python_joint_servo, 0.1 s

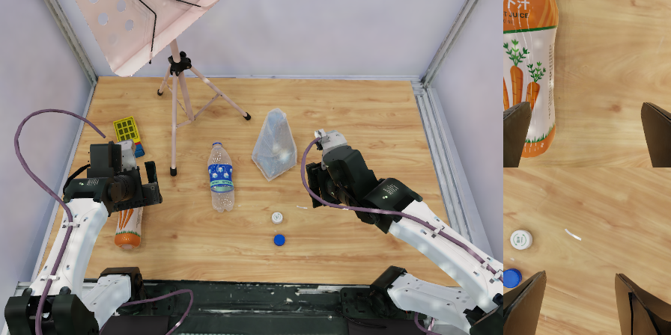R joints 40 59 51 -38 13 13, 236 -153 180, 67 25 -70, 36 -93 1, 51. L joints 2 57 44 -46 4 -9, 227 296 122, 51 -5 -86, 14 -98 14, 86. Camera -164 5 960, 50 1 -86, 1 -100 -1
right.servo_j([0.706, 1.032, 0.888, -0.663, 0.225, 0.230])
right.gripper.move(0.051)
left.servo_j([0.036, 0.998, 0.759, -0.797, 0.074, -0.155])
left.gripper.move(0.086)

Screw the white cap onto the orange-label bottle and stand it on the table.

right.servo_j([0.747, 1.214, 0.986, -0.731, 0.157, 0.192])
right.gripper.move(0.050)
left.servo_j([0.088, 1.058, 0.818, -0.866, 0.088, -0.054])
